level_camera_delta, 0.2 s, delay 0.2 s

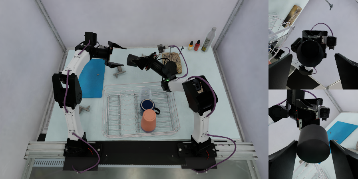R -8 706 611, -79 -30 53, 23 66 72, 63. L -87 713 639, 87 43 24, 19 -74 64, 86. Camera 952, -2 86 51, 100 3 0

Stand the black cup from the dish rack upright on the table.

R500498499500499500485 L500496498502500500500
